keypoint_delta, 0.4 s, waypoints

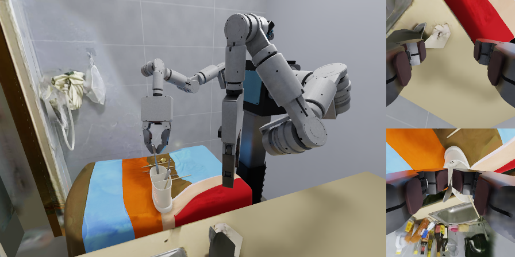R -183 435 839, -1 91 -41, 98 -7 -17, 18. L 132 372 565, 5 100 6, 37 -7 93, 102. Camera 631, 0 34 94, 100 0 0

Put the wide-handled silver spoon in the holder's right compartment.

R501534495500500503500501503 L501500498498501496502500504
